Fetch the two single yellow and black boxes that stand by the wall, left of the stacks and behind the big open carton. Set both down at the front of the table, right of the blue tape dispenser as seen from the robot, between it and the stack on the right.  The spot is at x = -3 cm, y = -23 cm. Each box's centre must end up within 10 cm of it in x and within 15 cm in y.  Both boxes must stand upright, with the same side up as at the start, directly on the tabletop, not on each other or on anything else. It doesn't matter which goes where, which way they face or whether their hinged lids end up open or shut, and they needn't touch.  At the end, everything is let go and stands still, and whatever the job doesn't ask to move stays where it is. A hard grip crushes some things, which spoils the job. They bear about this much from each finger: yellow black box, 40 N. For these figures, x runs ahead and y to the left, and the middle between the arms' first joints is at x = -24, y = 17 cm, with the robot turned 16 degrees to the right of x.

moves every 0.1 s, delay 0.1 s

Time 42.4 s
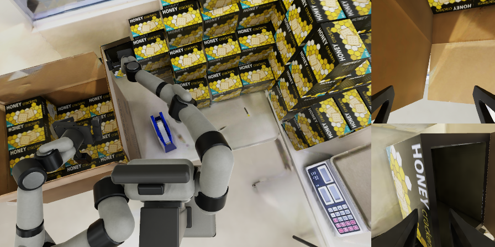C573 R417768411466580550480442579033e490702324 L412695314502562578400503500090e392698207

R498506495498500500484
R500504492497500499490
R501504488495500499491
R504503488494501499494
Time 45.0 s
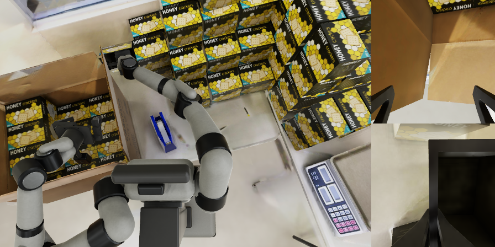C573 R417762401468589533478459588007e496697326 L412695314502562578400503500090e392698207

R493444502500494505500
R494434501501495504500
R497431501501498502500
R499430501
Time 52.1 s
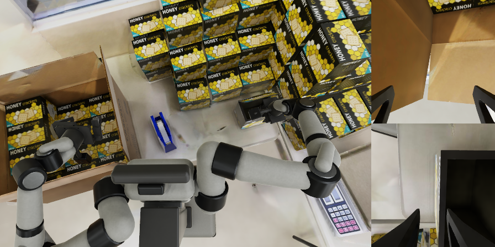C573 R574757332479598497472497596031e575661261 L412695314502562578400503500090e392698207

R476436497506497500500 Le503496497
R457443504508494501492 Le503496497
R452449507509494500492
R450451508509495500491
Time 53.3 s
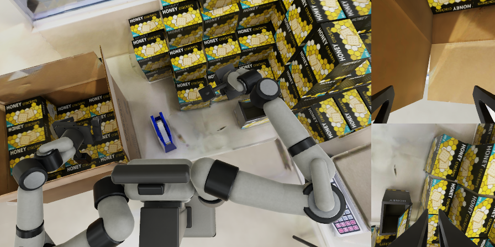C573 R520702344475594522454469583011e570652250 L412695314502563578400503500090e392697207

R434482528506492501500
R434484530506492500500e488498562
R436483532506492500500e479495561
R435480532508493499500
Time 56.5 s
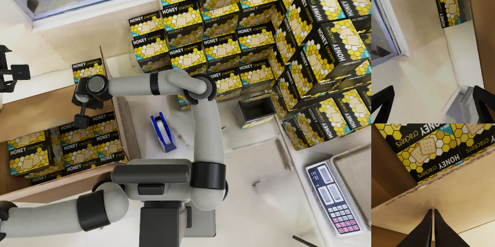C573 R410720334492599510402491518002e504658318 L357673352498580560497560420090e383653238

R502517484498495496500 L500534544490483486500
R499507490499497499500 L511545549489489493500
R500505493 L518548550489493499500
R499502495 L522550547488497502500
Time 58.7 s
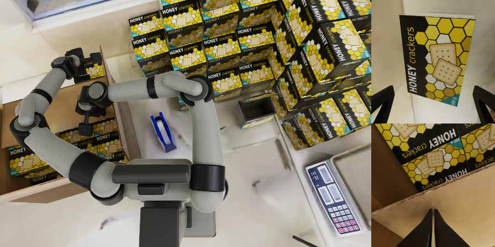C573 R411726329495600507401494513002e502657317 L376752393491594532526533409090e386667296

L499501499
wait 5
L500502500500501500500
L501505501501501501500
L501507501502502501500
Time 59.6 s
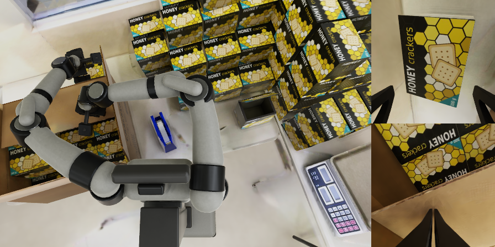C573 R411726329495600507401494513002e502657317 L376752393491594532527533409090e386668296

L502508501502502501500
L502507501502502500500
L502506501
L502506501501502501500
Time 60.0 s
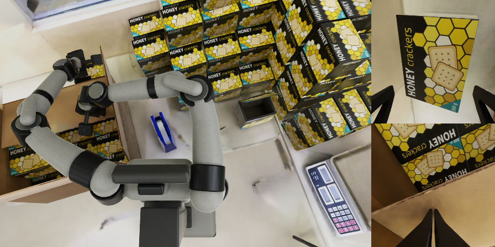C573 R411726329495600507401494513002e502657317 L376755393491594534526535410090e386669297

L502506501501502501500
L502507501502502501500
L502507501
L503507501
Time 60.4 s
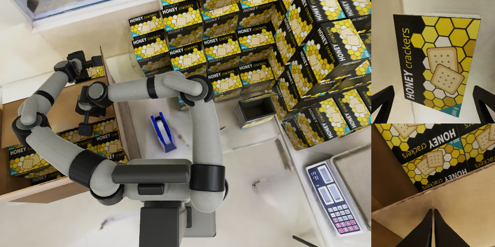C573 R411726329495600507401494513002e502657317 L375757393490593536525537411090e385670297

L503506501
L503506502
L501506502
L501505502
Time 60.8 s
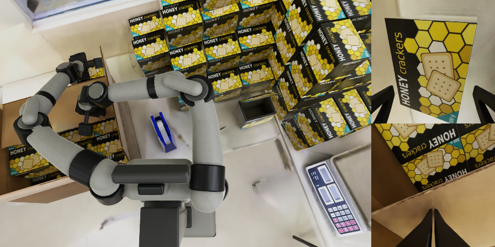C573 R411726329495600507401494513002e502657317 L376760393491593535525537410090e385671298

L501505503
L501505503
L500505503
L501505503
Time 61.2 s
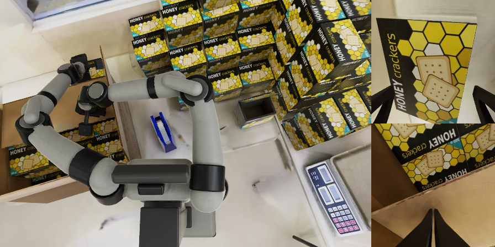C573 R411726329495600507401494513002e502657317 L376763393490593535524536410090e386672298

L501503504
L502501503
L501499503
L501498503
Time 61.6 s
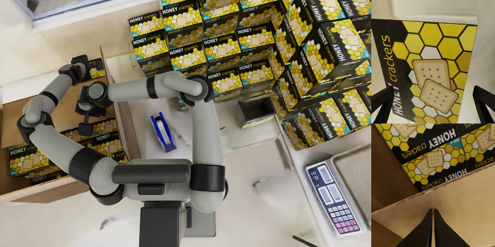C573 R411726329495600507401494513002e502657317 L376764393490593535524536410090e386673299

L501498503
L501498503
L500499502
hold
hold
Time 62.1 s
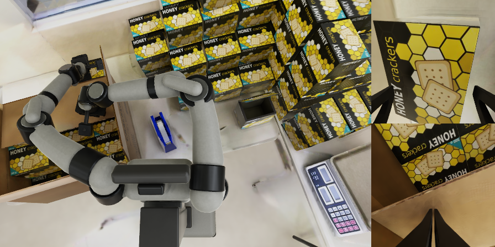C573 R411726329495600507401494513002e502657317 L376764394491593536524537410090e386673299

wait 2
L499498503
L499497506
L499495507
L500496506
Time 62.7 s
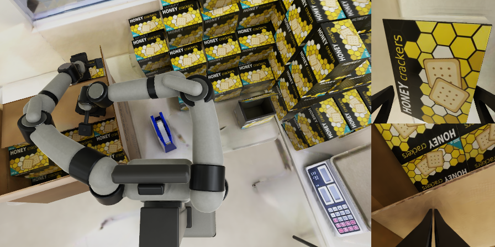C573 R411726329495600507401494513002e502657317 L375763396490592537523538411090e386674300

L500495505
L500494505
L500494503
L500493503
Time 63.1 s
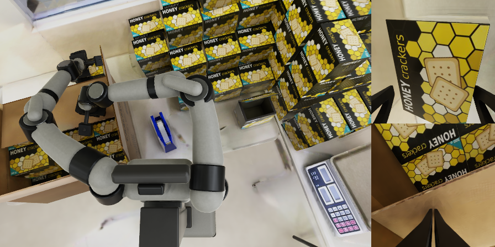C573 R411726329495600507401494513002e502657317 L375761398490593536524538410090e387674301

L500493501
L500491502
L500491502
L500491501
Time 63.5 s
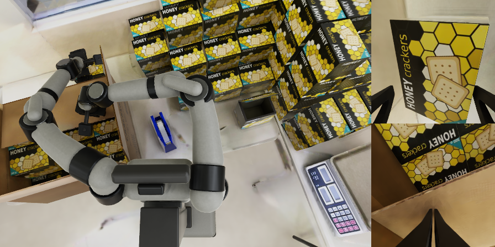C573 R411726329495600507401494513002e502657317 L375760398490593536523537410090e387673301

L500492500
L500492501
L501492500
L500492500
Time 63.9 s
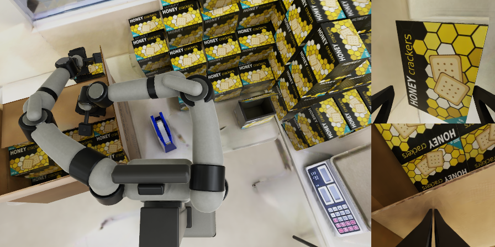C573 R411726329495600507401494513002e502657317 L375758399491593536523537410090e387672301

L503494488
L506496477
L503513482
L498527494
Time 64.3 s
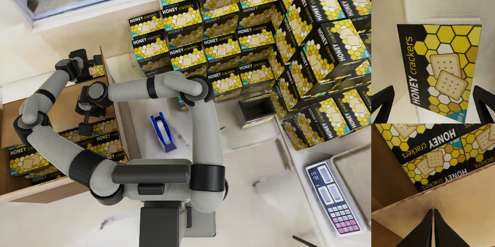C573 R411726329495600507401494513002e502657317 L377756395491593537522538410090e386671298

L497523502
L500512506
L500496511
L499492509
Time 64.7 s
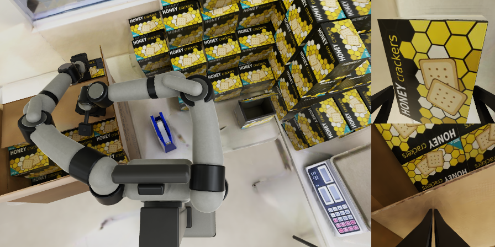C573 R411726329495600507401494513002e502657317 L375763396490593536524538410090e386674300

L500494505
L500492505
L500490505
L500489505
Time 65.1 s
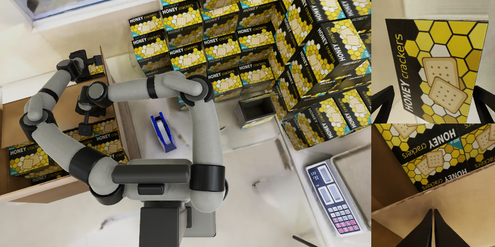C573 R411726329495600507401494513002e502657317 L375761398490593536524537410090e387674301

L500488504
L500488503
L500484502502501501490
L501481501505501501490
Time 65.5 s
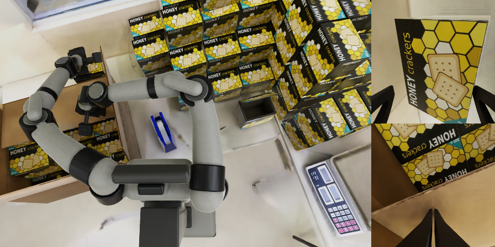C573 R411726329495600507401494513002e502657317 L375757400490593536523537410088e387673301

L501479500507501502474
L499481499507500502481
L497482502508499502475
L497482506509499502487
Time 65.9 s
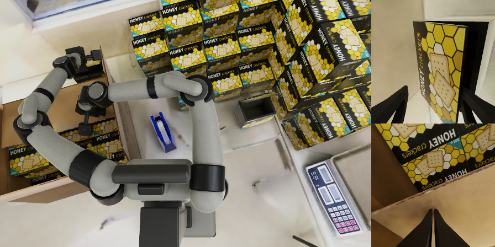C573 R411726329495600507401494513002e502657317 L375750401489588545520547414055e386669298

L497485509510499502483
L497488512510499502492
L500487499499500498495
L503485486488500494500
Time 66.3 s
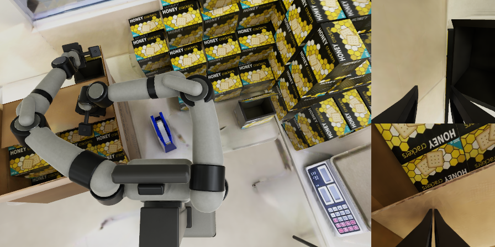C573 R411726329495600507401494513002e502657317 L374744405486582556519557420035e385668296

L504485478484501493500
L504485479485500493500
L505498473484500493500
L506506469484500493500
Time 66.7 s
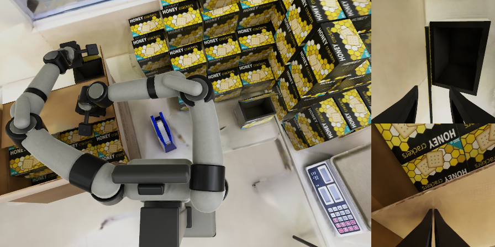C573 R411726329495600507401494513002e502657317 L376740397494592538522538410035e386664294

L506520473486500493500
L505528479488501494500
L505529485491501496500
L504526489493500497500
